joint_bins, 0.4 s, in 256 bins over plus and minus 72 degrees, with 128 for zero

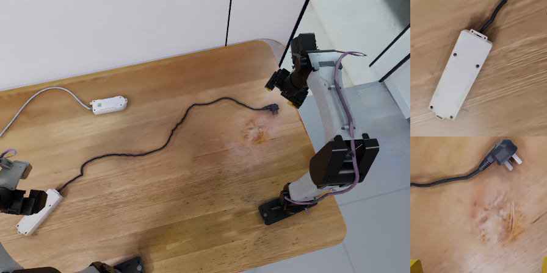R joints -18 93 89 -73 -5 38, 323 -394 208, 24 2 -97, -79 -58 -21, 69. L joints 25 91 87 -76 5 53, 292 431 209, 21 0 -98, -47 -88 -10, 89. Camera 8 -5 942, 34 -13 -93, -36 -93 0

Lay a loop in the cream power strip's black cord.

126 149 132 132 132 172 185 134 146 129 133 123 160 239
